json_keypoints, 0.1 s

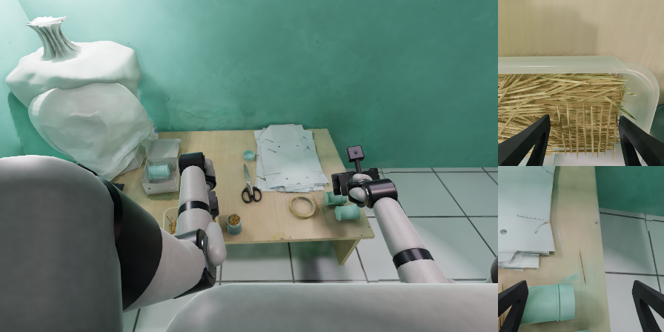R 594 -271 121, 75 -12 -65, 2 -98 20, 89. L 490 208 49, 0 0 -100, 19 -98 0, 60. Base. Camera 64 62 733, 69 0 -72, 0 -100 0
{"right": {"points": [504.2, -256.7, 199.5, 592.7, -217.2, 110.2, 595.1, -324.0, 131.9]}, "left": {"points": [490.1, 208.4, 168.9, 498.2, 169.1, 48.9, 482.8, 247.7, 48.8]}, "base": [0.0, 0.0, 0.000]}

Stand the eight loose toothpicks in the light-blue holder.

{"right": {"points": [504.4, -256.6, 199.8, 592.8, -217.1, 110.4, 595.3, -323.9, 132.1]}, "left": {"points": [490.3, 208.6, 168.8, 497.8, 171.5, 48.9, 483.4, 245.7, 48.8]}}
